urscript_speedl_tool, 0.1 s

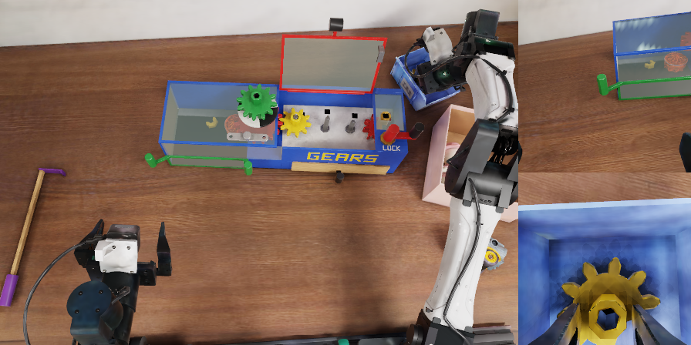R 369 858 580, -21 88 43, 93 4 37, 34. L -227 715 185, -2 29 96, 99 13 -2, 99. Camera 885, -1 93 37, 100 1 0

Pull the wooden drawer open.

speedl(in_tool([0.076, -0.025, -0.162, -0.15, 0.41, 0.11]), a=5) # right
rq_move(169) # right
speedl(in_tool([0.000, 0.000, 0.000, 0.00, 0.00, 0.00]), a=5) # left
rq_move(1) # left
